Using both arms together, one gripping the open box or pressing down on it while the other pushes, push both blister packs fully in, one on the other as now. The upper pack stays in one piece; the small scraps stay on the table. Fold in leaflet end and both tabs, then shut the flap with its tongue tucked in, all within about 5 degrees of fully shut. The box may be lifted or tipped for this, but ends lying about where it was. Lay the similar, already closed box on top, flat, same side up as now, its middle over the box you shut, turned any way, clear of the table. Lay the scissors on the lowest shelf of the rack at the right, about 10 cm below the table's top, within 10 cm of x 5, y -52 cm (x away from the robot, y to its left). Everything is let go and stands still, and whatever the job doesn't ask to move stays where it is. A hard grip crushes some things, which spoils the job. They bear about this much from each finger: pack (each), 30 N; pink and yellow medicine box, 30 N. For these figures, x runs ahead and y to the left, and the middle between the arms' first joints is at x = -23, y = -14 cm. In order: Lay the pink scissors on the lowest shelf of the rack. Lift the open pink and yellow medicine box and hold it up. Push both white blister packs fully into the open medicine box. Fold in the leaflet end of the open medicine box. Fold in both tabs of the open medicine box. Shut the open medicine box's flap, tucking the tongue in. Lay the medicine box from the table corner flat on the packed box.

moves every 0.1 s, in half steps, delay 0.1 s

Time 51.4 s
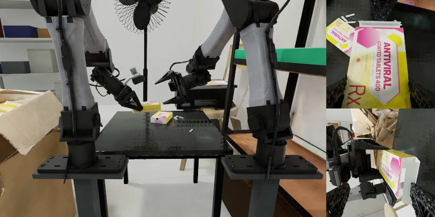C515 R495535432408533482533594506084 L477546428569569521530499405071

R495494496 L504498500
R495492496 L503496501
R495494496
R495494496
R495494496
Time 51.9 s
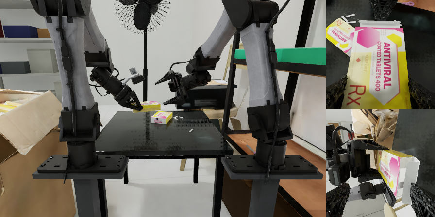C515 R495535432407533482533594507084 L477546428570569521531499405071

R497494495
R513488502499502505500
R528484509499504510500
R534490510501504506500
R531498510503504501500
R517510506505502493500 L493510504500498507500
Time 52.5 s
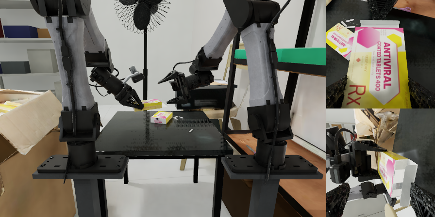C515 R499534434406531484530595507084 L479543427574564520529497404071

R509520504507502484500 L489516504500496512500
R501528502507502480500 L486518504499496514500
R493532500506500475500 L484518505498496513500
R496524500504500479500 L484518505498496513500
R500514504504502486500 L484516505498496513500
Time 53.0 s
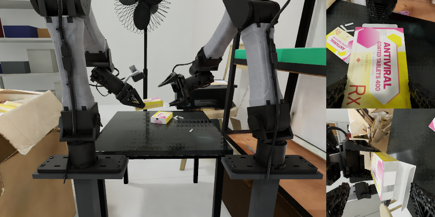C515 R498538432409539484537592510084 L479543427574564520528497404071

R504506507502502492500 L486514504499496510500
R505502509500504493500 L489512502498498508500
R505502509500504493500 L494508501
R505502509500504493500 L497504499
R505500509501502495500
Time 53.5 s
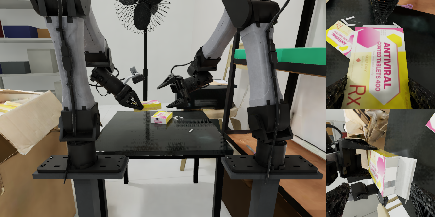C515 R498539433410541484539591511084 L478545428571568521530499405071

R504498507
R501494506
R501492509
R501492509
R501494506
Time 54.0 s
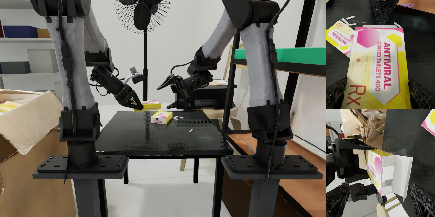C515 R498539433411542485541590511084 L477545428570568521530499405071

hold
hold
hold
hold
R500512500500502493500
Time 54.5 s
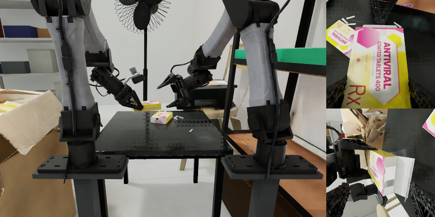C515 R498539433411543485541590511084 L477545428570568521530499405071

R502524499503502485500
R494536497505502476500
R484544493506500471500
R472538488504500472500
R469532490504502475500
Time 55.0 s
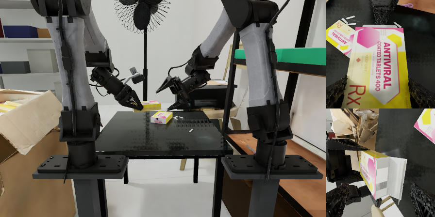C515 R496544432417553485552585514084 L477545428570568521530499405071

R472522496502504483500
R473512502502506492500
R482498508501506502500
R490490511500504507500
R502478511496504516500
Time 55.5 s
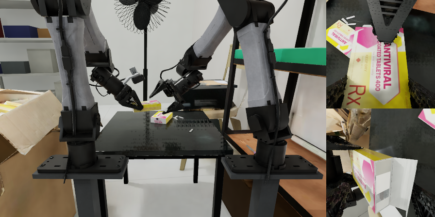C515 R493546430420558484557581514084 L477545428570568521530499405071

R507466512494502525500
R509456511491502533500
R508450509491500536500
R501450502492498535500
R494452497493496532500
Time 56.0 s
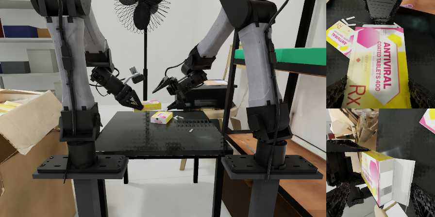C515 R495541432414548485548587508084 L478545428571567521530499405071

R487458494494494529500
R483460491495494526500
R480466493497494523500
R478472494497496518500
R477478497499496514500
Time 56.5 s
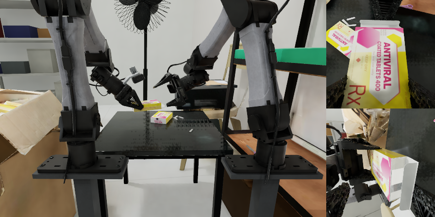C515 R494537432410540482540592506084 L478545428571567521530499405071

R475482494498496513500
R480484493499496510500
R483484494499496510500
R486486496499496510500
R489486497499498510500
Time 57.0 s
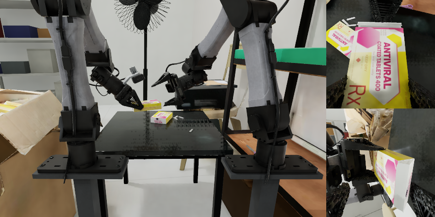C515 R493537431410539481539592506084 L478545428571567521530499405071

R489486497499498510500
R489486497499498510500
R491488496501498509500
R493490495500496507500
R494494494
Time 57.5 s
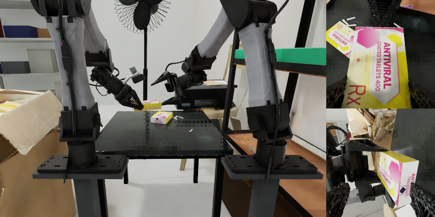C515 R492535432409537482536593506084 L478545428571567521530499405071

R496496493
R496496493
R496496493
R497498495
R497498495
R497498495
R497498495
R497498495
R497498495
R498498497
R498498497
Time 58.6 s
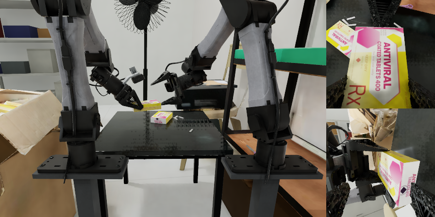C515 R492535432409536481536593506085 L477545428571567521530498405071

R520496502
R541496511
R552506525497504488500 L484506509503518501500
R559524542495508471500 L469512518504536502500
R545562557488516440509 L456524528506558503500
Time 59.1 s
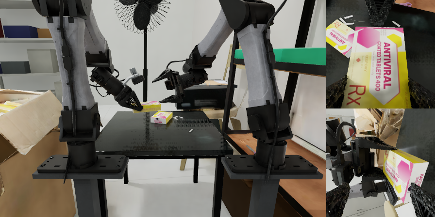C515 R493532433408532478531595509085 L476548428571569515523496403071

R531592565482520413509 L448524530511572503500
R528612567481526393505 L459546513510558501500
R531618565483532383500 L468564493506538499500
R547614565488540377500 L478568478500520500500
R565608571495548376500 L485566483498510501500
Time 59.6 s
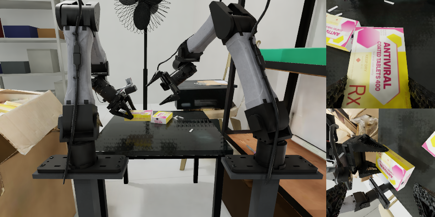C515 R487541445426564480565576502093 L469559435573568497494502400071

R578592566499548387500 L490558487499506503500
R585578559503548399500 L490550494
R591562542503538422500 L490532499
R589548534503532438500 L491518501
R585538527502524452500 L490512499
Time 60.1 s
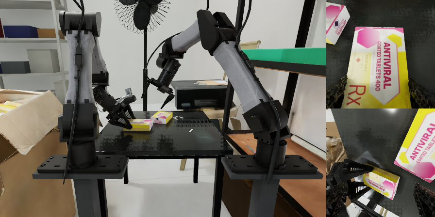C515 R488550451453587489588547491093 L469566434573568495491502400071

R576532527505520460500 L491510496
R572530528505518465500 L491508496
R569528527505516465500 L492508493
R562526524504514467500 L492508493
R554522524507512473500 L494506494
